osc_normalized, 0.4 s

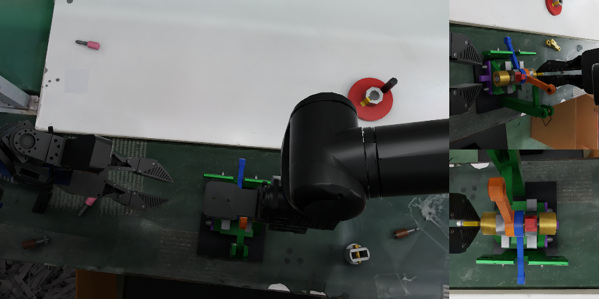R 247 -83 88, -4 -1 -100, 100 -2 -4, 8. L 267 125 134, -8 -71 -70, -99 11 0, 28. Camera 203 9 893, 18 2 -98, 9 -100 0

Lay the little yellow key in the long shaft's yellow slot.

[-0.003, 0.000, -0.016, 0.000, 0.000, 0.000, 1.00, 0.000, 0.000, 0.000, 0.000, 0.000, 0.000, 0.46]
